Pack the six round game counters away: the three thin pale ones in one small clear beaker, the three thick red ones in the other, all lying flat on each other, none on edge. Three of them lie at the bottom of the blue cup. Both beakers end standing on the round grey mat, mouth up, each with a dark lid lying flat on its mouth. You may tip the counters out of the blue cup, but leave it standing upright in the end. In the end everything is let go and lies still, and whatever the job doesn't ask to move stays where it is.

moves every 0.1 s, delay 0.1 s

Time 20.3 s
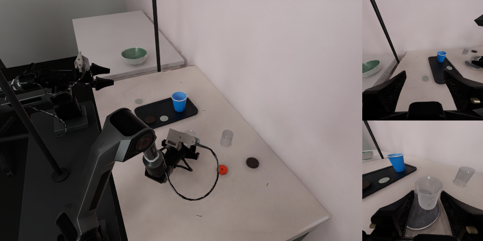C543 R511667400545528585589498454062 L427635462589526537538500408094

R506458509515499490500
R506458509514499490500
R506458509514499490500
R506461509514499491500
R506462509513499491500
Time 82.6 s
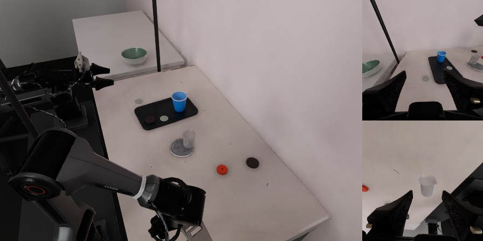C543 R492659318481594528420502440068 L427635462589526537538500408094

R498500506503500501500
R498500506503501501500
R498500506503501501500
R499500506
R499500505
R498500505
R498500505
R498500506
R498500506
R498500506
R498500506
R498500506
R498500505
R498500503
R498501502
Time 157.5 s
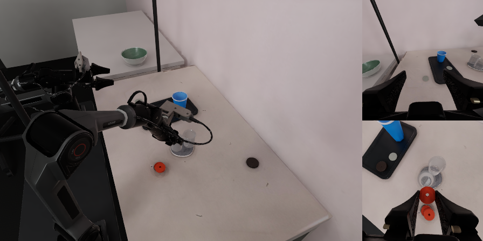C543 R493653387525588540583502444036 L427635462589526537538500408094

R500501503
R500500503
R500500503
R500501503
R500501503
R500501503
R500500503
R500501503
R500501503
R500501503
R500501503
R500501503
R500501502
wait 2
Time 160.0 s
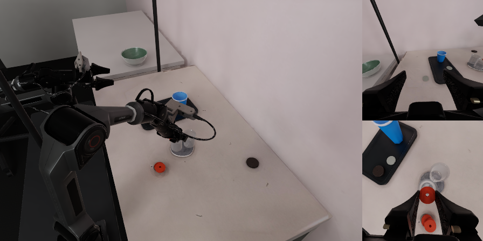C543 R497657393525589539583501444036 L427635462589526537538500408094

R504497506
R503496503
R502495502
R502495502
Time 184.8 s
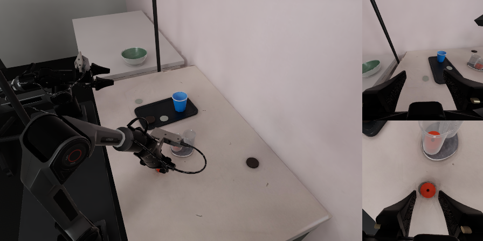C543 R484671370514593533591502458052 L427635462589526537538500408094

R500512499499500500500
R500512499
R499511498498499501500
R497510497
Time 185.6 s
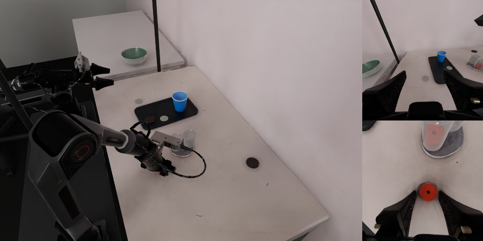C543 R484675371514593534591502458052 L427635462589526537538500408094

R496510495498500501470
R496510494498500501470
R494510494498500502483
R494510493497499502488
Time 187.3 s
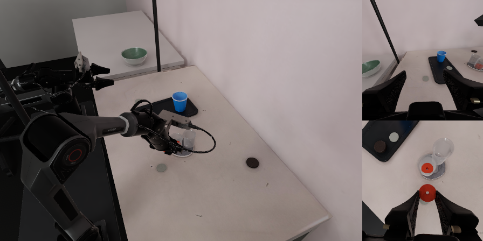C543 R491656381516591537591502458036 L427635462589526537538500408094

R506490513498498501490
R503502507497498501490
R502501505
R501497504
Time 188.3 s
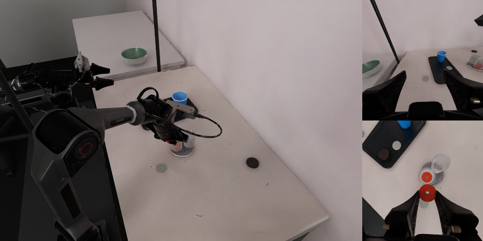C543 R494653385513593535591502459036 L427635462589526537538500408094

R500496502
R501498501
hold
hold
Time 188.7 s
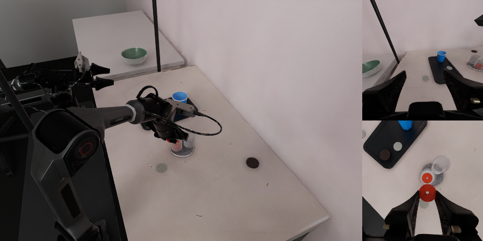C543 R494652386514593535592502460036 L427635462589526537538500408094

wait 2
R503504506
R505507511
R504507511
R505506511
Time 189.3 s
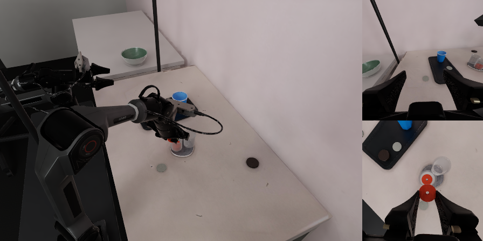C543 R495653388513593534592502461036 L427635462589526537538500408094

R506504511
R506502511
R505502510502501498490
R505501510503501498490
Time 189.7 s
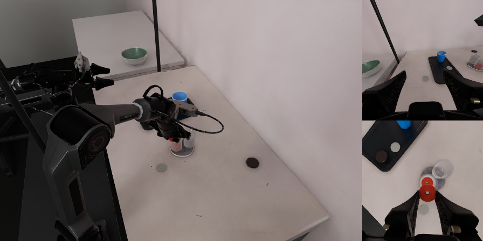C543 R496656390513593534592502461036 L427635462589526537538500408094

R505501510
R505500510
R504499508
R503497506
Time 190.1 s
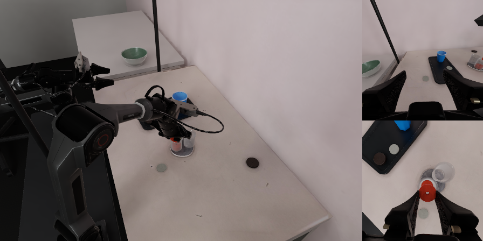C543 R497657392513593534592501460036 L427635462589526537538500408094

R502496504
R502496504
R502496503
R502496503
R502496503
R502496503
R502496503
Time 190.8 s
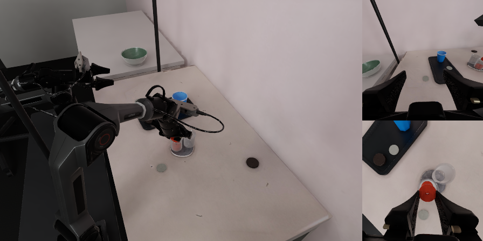C543 R497658393513593534592501460036 L427635462589526537538500408094

R502496503
R501497502
R500497501
R500498501
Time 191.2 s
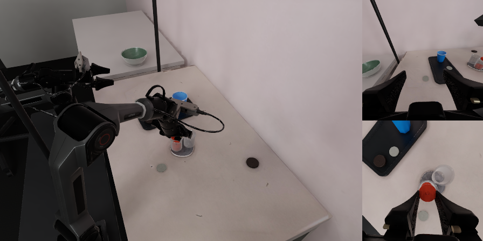C543 R497657394514592535592501460036 L427635462589526537538500408094

R500498500
R500498500
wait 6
R500499500
hold
hold
hold
hold
R500499500500500500514
R500499500500500500513
R500499500500500500508
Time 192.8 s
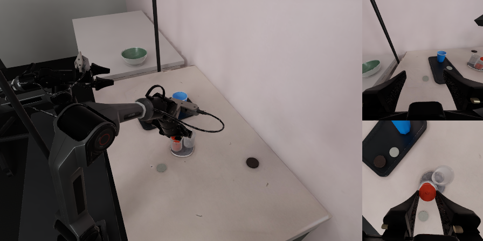C543 R498657394514592536592501460043 L427635462589526537538500408094

hold
hold
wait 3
R497490495
R494479490499500501500
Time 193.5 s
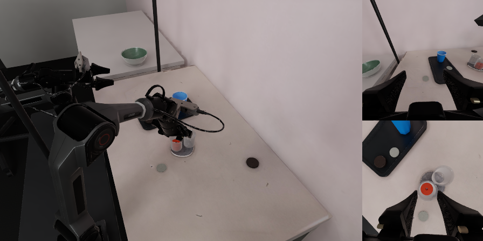C543 R498657394515592536592501460047 L427635462589526537538500408094

R488490479498501501506
R484505470497501502506
R484517470497501502500
R484523469497501502500
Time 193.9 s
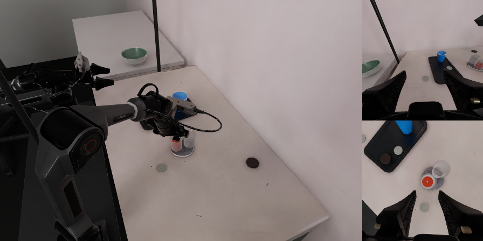C543 R494652388514592535591501459052 L427635462589526537538500408094

R486523470
R487522472498502501500
R491519478
R494519484
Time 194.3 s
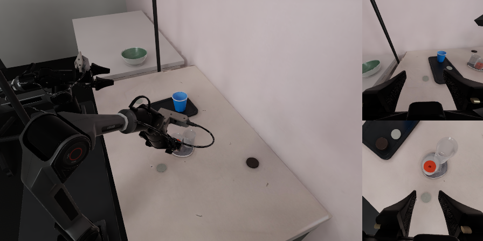C543 R488658378514593534591501459053 L427635462589526537538500408094

R496520488
R497521489
R497520490
R498518491
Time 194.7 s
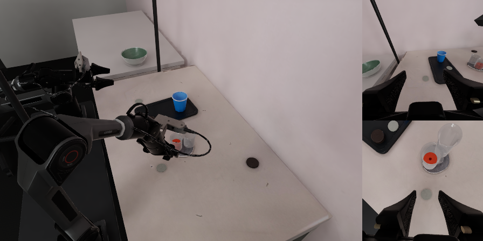C543 R487662376515593534591501458053 L427635462589526537538500408094

R498517492
R497517492
R497517492498501502500
R497517492498501502500
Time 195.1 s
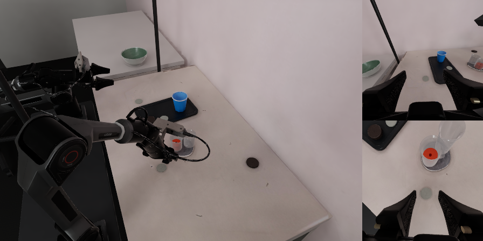C543 R486663375515593535591500458053 L427635462589526537538500408094

R498515493498501502500
R498513494498501502500
R498511495498501502500
R498511495497501503500
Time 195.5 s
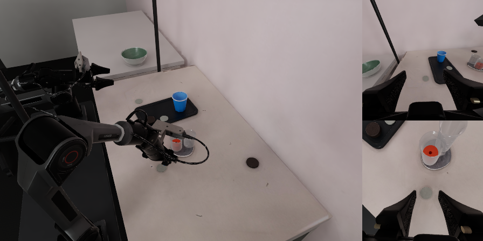C543 R486665374516592535591500458053 L427635462589526537538500408094

R498511495497501503500
R498511495497501503500
R498511495497501503500
R498511495497501503500
R498511495497501503500
R498510495498501502500
R498508496
R499505497
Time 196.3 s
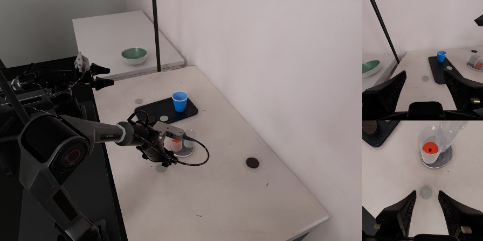C543 R486666373515593534590501457053 L427635462589526537538500408094

R500503498
R500503499
R500503499
R500503499
R500503499
R500503499
R499503499
R499503499
hold
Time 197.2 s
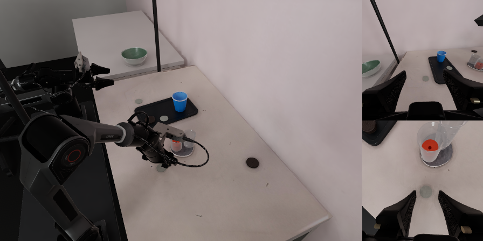C543 R486667373515593533590501457053 L427635462589526537538500408094

hold
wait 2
R500509503499499500500
R500515505
R501516507
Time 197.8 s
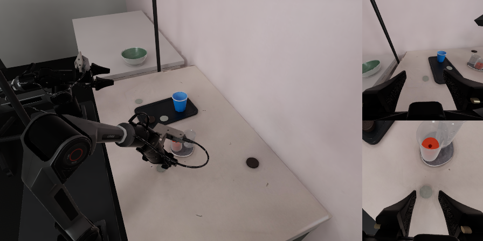C543 R486669373514593533590501457053 L427635462589526537538500408094

R500514505
R499512503
R498509502
R497507500
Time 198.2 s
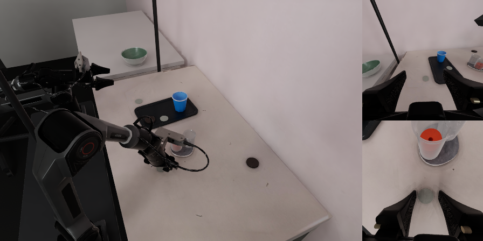C543 R486674374514594532590501456053 L427635462589526537538500408094

R496506499
R496507498
R495509497499499501500
R494508496
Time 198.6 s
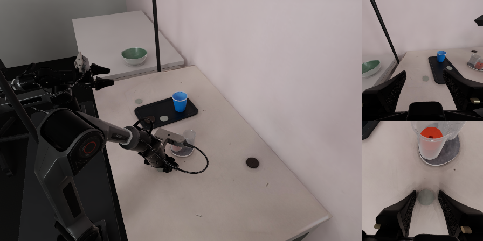C543 R487675374516593534590501456053 L427635462589526537538500408094

R494508495498499502500
R494508495497499502500
R494508495497499502500
R494508494497499502500
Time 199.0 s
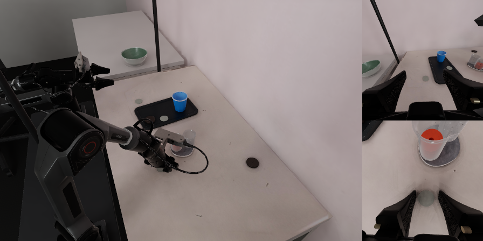C543 R487675375516592535590501457053 L427635462589526537538500408094

R494508494497499502500
R494508494497499502500
R494508494497499502500
R493508494497499502470
R493508495497499502470
R493508494497499502483
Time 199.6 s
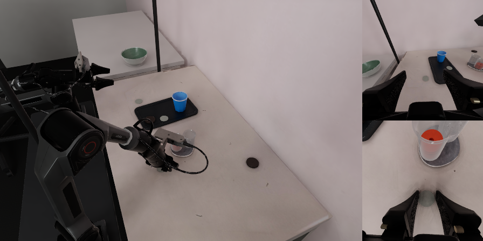C543 R487675375516592535590501457038 L427635462589526537538500408094

R494508494497500502489
R494508494497499502489
R494508494497499502489
R494508494497499502490
R494508494497499502490
R494508494497499502490
R494508494497499502490
R494508494497499502490
R494508494497499502490
R494508494497499502490
R493508494497499502490
R499485500499500500490
R506461507502500499490
R513442513
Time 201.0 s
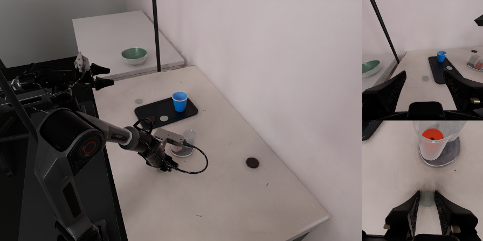C543 R486673374515593534590502456035 L427635462589526537538500408094

R520428520503500497490
R524441522502501498490
R526457522
R524470521
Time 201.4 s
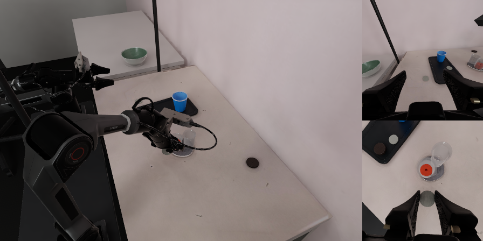C543 R493655382516592537590502457035 L427635462589526537538500408094

R523479519498501500490
R522482517
R520483515
R518484512499502499490
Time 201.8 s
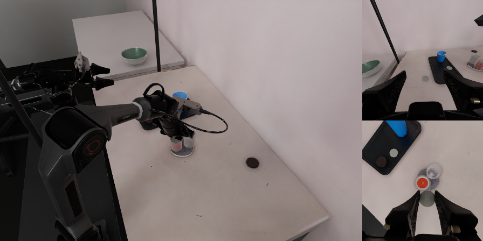C543 R501650390515592535590502456035 L427635462589526537538500408094

R515484510
R510486506
R508490504
R507492503
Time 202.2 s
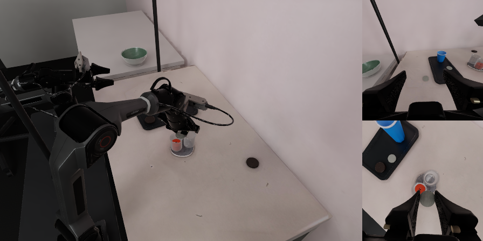C543 R504650393515593534590502456035 L427635462589526537538500408094

R508493504
R509492504
R509492505
R509491505502501498490
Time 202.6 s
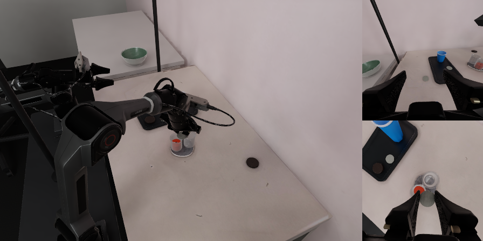C543 R505652394514593533589502455035 L427635462589526537538500408094

R508489504502501498490
R506487503503501498490
R505486502503501498490
R504486502503500497490
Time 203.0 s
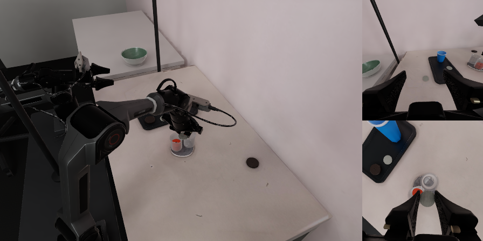C543 R506653394514594532589502455035 L427635462589526537538500408094

R503486502503500497490
R503485502503500497490
R503486502503500498490
R503486502502500498490
R503486502502500498490
R503485501502500497490
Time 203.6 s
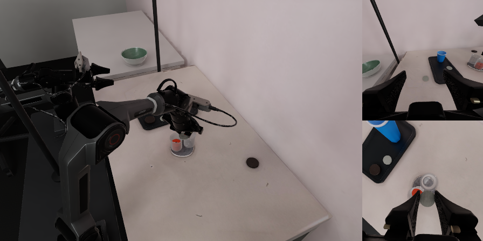C543 R507653394514593532589502455035 L427635462589526537538500408094

R502485501503500498490
R502485501503501498490
R502485501502500498490
R502485501502500498490
R502485501503501498490
R502485501503501498490
R502485501502500498490
R502486501502500498490
R502485501502501498490
R502485501503501498490
R501485501503501498490
R502485501502500498490
R502485501502500498490
R501485501503501498490
R502486501503501498490
R502485501502501498490
R505488507
R508490511
R508490510
